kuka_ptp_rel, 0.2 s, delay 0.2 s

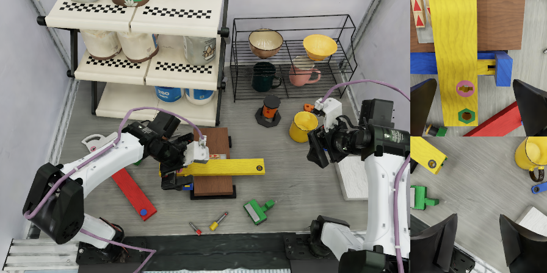R joints -15 56 65 -69 -30 -41, 212 -289 223, 55 38 -74, 57 -82 0, 56. L joints -35 82 57 -44 26 52, 214 97 100, 0 -54 -84, -100 1 -1, 103. Camera -193 21 953, 53 0 -85, -2 -100 -1

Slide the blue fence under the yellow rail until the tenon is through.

R: GRIP(56.0)
L: PTP_REL {A1 0.05, A2 -0.04, A3 0.00, A4 0.00, A5 0.01, A6 0.07}
L: GRIP(102.7)
